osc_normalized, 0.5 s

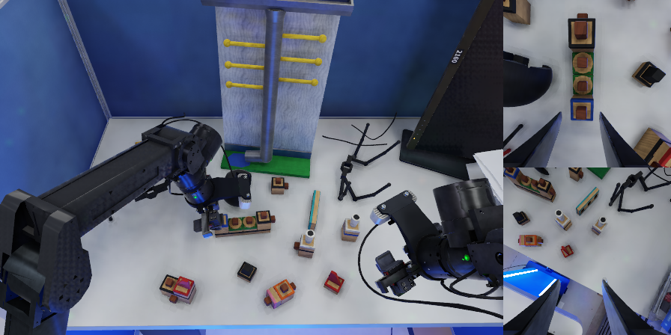R 246 -253 169, 41 17 -89, 44 -89 4, 57. L 405 59 61, 4 -27 -96, -100 -9 -1, 50. Camera -2 2 703, 65 -3 -76, -3 -100 1

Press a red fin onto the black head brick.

[0.073, 0.121, -0.232, -0.066, 0.114, 0.285, -0.30, -0.091, 0.236, 0.347, -0.032, -0.060, 0.297, -0.15]
